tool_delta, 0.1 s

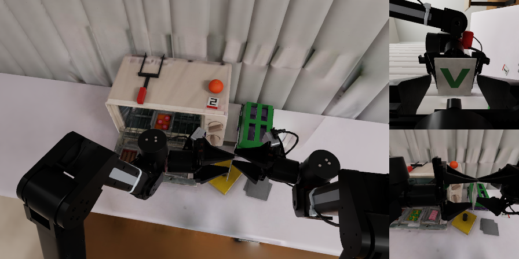R 105 582 284, -96 0 29, 0 -100 1, 59. L 79 582 268, 100 0 -4, 0 100 -1, 74. Camera 793, 0 84 53, 100 0 0

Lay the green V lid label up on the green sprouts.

R500500500500500500494 L500500500500499500493
